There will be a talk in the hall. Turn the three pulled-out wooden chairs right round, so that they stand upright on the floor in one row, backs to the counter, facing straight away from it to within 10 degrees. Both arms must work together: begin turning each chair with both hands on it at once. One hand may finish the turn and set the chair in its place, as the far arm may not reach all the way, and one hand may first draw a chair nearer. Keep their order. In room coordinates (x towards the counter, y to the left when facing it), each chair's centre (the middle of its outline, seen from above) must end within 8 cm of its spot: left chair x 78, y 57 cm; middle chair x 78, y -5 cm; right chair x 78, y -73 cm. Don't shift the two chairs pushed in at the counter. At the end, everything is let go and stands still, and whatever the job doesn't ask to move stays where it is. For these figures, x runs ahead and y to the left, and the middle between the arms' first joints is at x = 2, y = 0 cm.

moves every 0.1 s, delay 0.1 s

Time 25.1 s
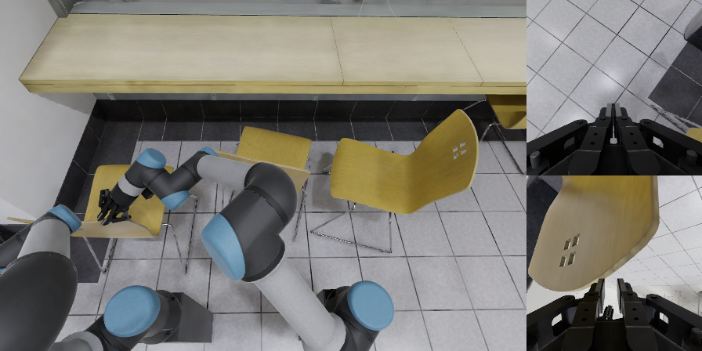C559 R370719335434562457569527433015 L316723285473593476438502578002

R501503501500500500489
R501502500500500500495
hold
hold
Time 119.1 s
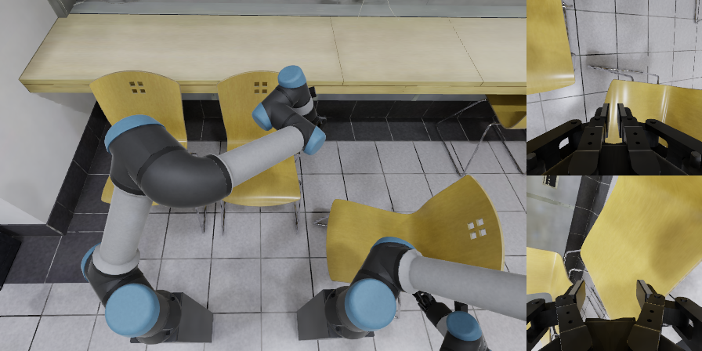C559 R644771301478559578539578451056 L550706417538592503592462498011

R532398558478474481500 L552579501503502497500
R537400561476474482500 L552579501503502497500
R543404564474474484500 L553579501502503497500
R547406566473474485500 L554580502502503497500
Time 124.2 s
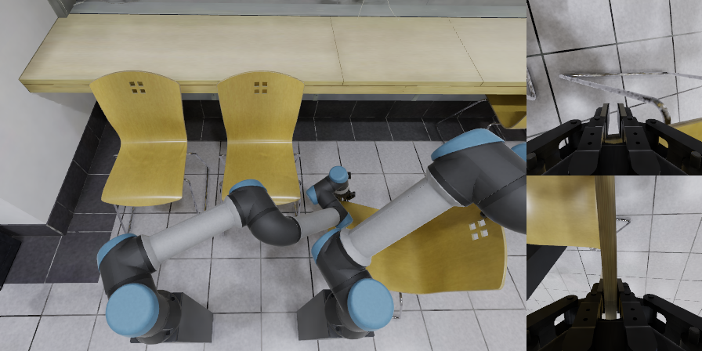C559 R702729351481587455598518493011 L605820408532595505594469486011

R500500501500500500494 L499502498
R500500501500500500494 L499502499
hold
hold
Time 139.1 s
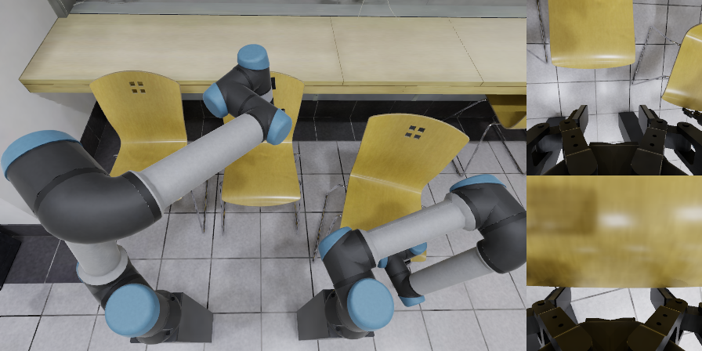C559 R648828336500600504597501477085 L504683400514599500599486502056

R529498538500495499500
R529498538500495499500
R529498539501496499500
R528498539501496499500
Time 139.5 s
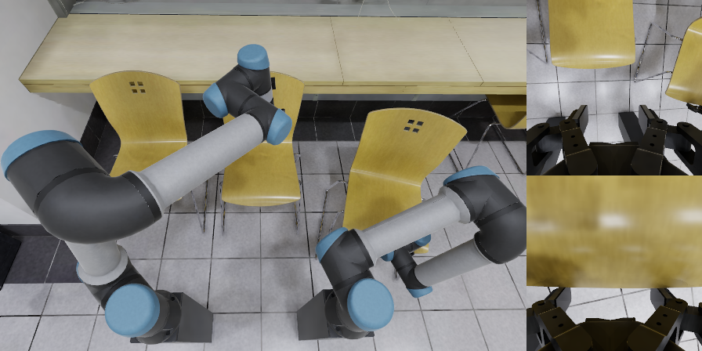C559 R654828344500600503598501481085 L504683400514599500599486502056

R528498539501496499500
R527498539501495499500
R527498540501495499500
R527497540501495499500
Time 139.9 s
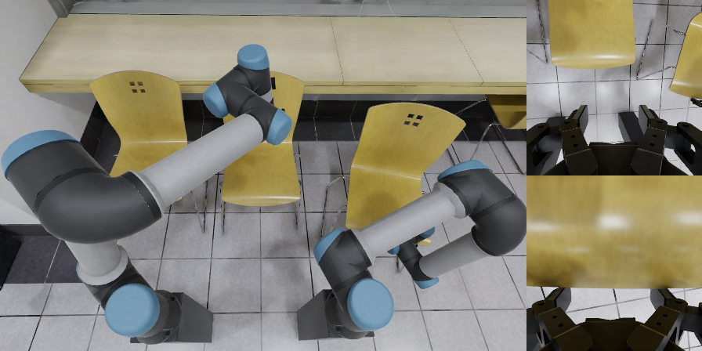C559 R660829352500600503599501485085 L504683400514599500599486502056

R526497541501495499500
R526497541501495499500
R526497541501496499500
R525497542500496499500
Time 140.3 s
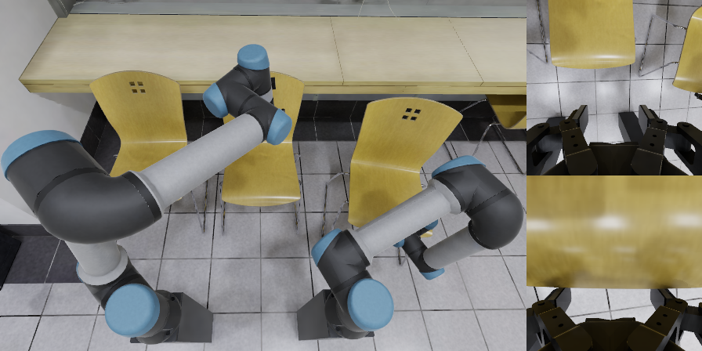C559 R666829362500600504599501489085 L504683400514599500599486502056

R525497542500496499500
R524497542500495500500
R523498542501495500500
R522499542501495500500
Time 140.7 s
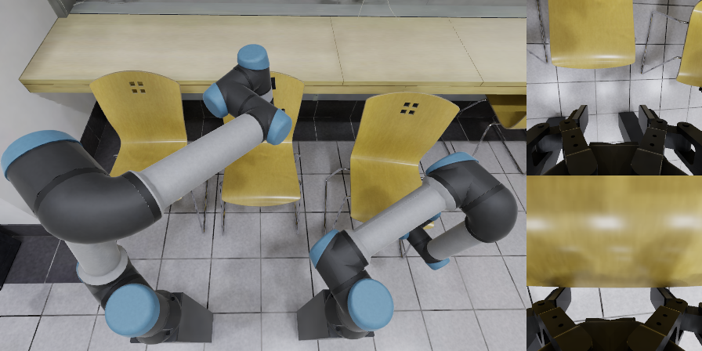C559 R671828370500600503600500492085 L504683400514599500599486502056

R521499542501495500500
R521500542501495499500
R520500542501495499500
R519500542500495499500
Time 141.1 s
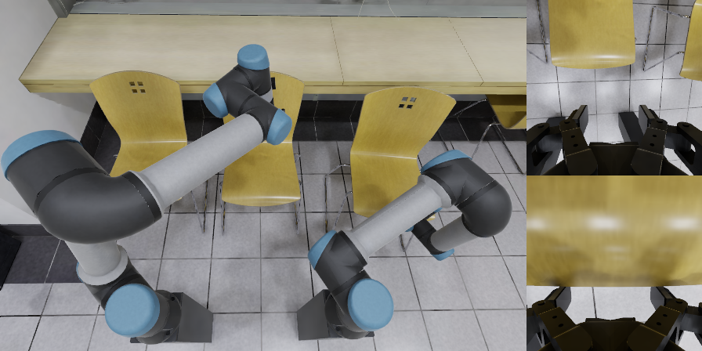C559 R676828379500600504600501496085 L504683400514599500599486502056

R519500542500495500500
R518500542500495500500
R518500542500495500500
R517500542501496500500
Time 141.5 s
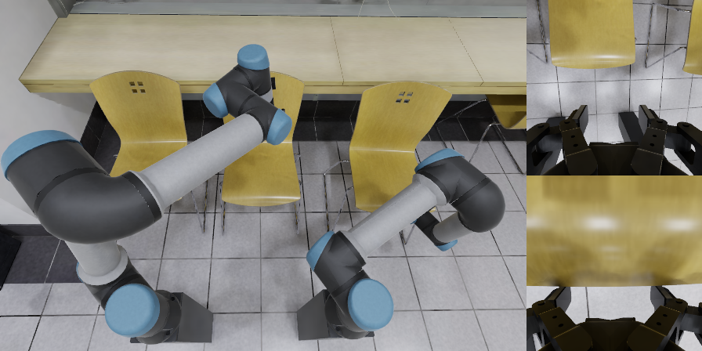C559 R681828388500600503600500500085 L504683400514599500599486502056

R516500541501496500500
R513500536501496500500
R510500530501497500500
R506501522
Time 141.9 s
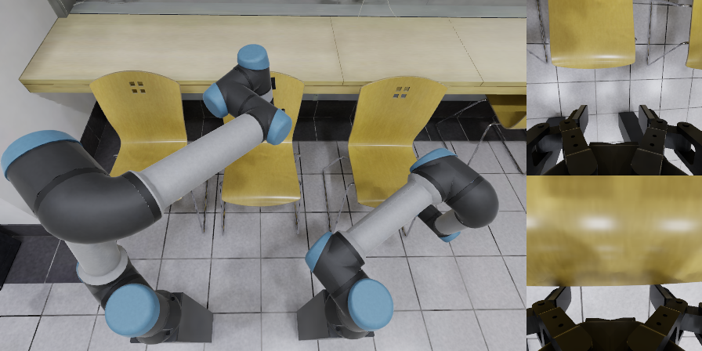C559 R685828397499600504600501503085 L504683400514599500599486502056

R503501515
R501501510
R500501507
R500501505
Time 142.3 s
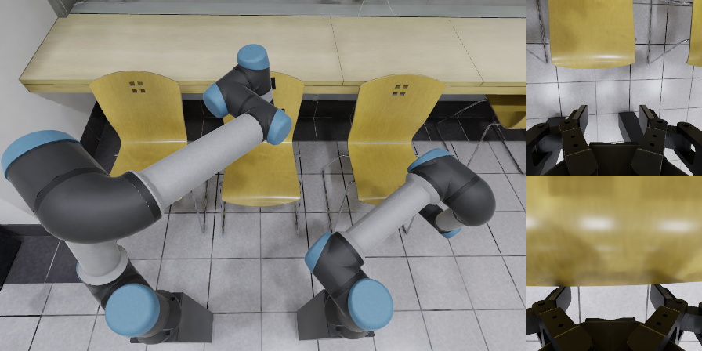C559 R686828400499600504600501505085 L504683400514599500599486502056

R499501504
R499501504
R499501504
R499494500
R499487496
R499466493
R500447490
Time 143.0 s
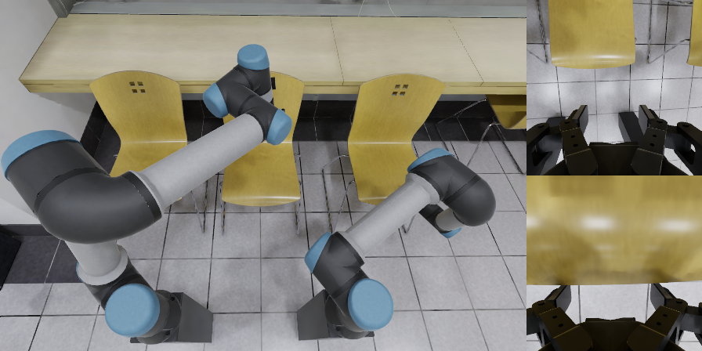C559 R686827400499600504600501505085 L504683400514599500599486502056

R493424493
R486407496
R473397499
R462393502
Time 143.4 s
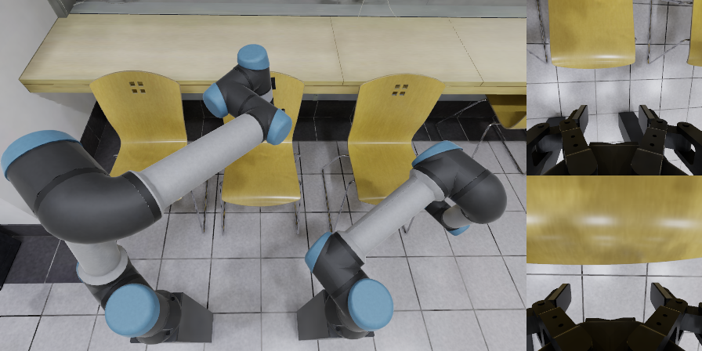C559 R685811398499600504600501505085 L504683400514599500599486502056

R451393504
R444394506
R438396506
R434398507
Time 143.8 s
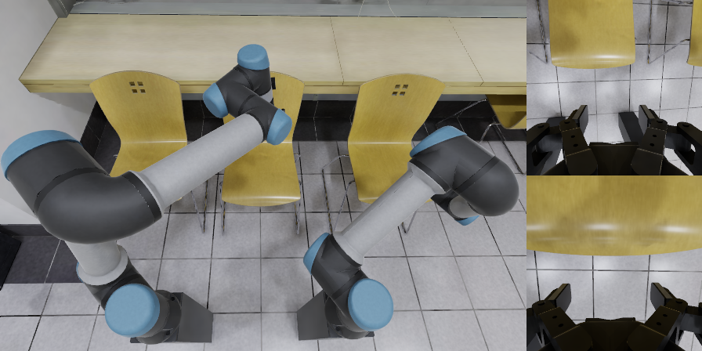C559 R675786399499600504600501505085 L504683400514599500599486502056

R431399507
R430400507
R429401506
R429401506
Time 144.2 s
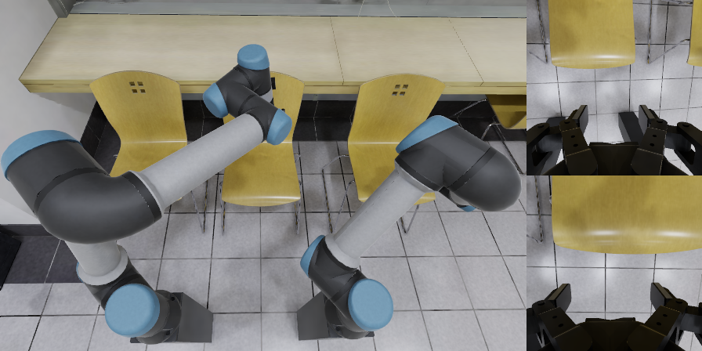C559 R659761401499600504600501505085 L504683400514599500599486502056

R429401506
R429401506
R435406506
R440412505
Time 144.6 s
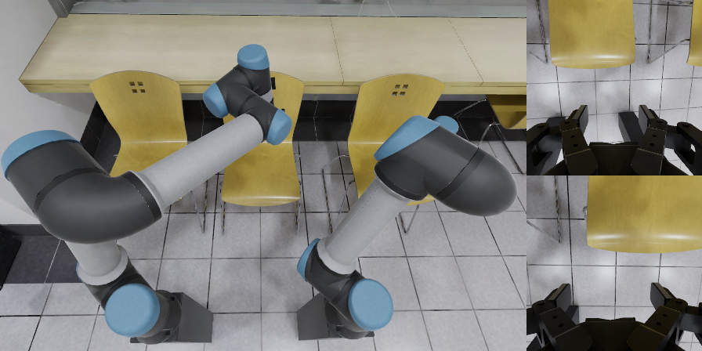C559 R642738402499600504600501505085 L504683400514599500599486502056

R452429504
R463443503
R476462502
R486476502
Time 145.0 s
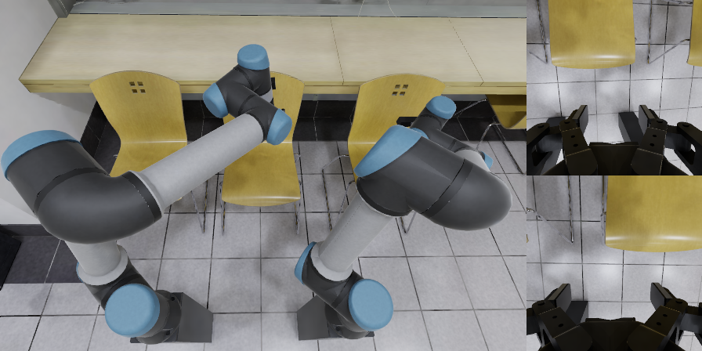C559 R630720403499600504600501505085 L504683400514599500599486502056

R493486502
R497492502
R499495502
R499497502
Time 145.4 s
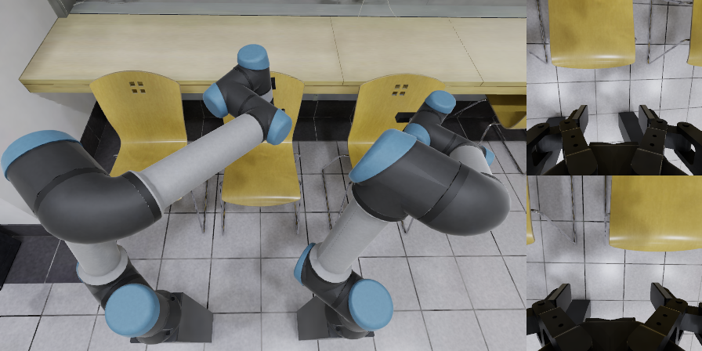C559 R627716403499600504600501505085 L504683400514599500599486502056

R500498501
hold
hold
hold
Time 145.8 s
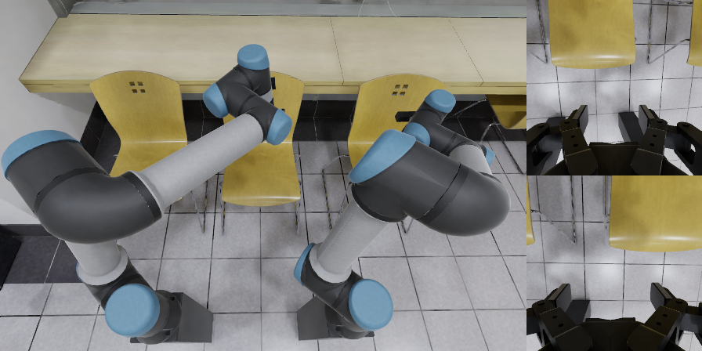C559 R627715403499600504600500505085 L504683400514599500599486502056

hold
hold
hold
hold
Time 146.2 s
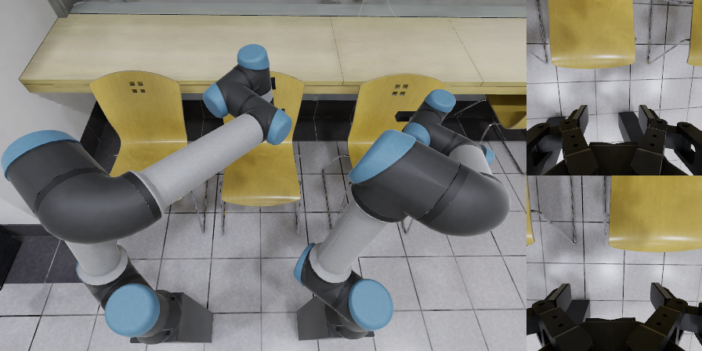C559 R627715404500600504600500505085 L504683400514599500599486502056

hold
hold
hold
hold
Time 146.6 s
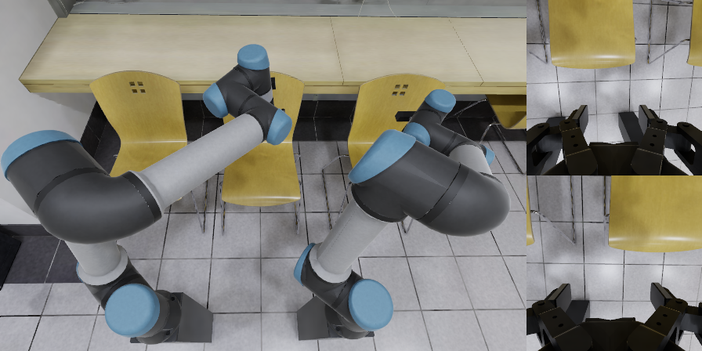C559 R627715404500600504600500505085 L504683400514599500599486502056

hold
hold
hold
hold
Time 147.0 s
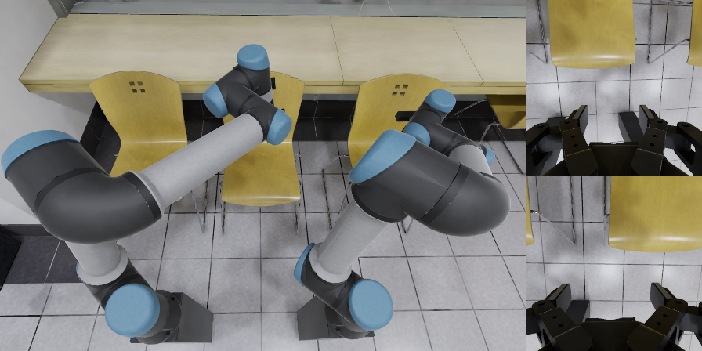C559 R627715404500600504600500505085 L504683400514599500599486502056

done
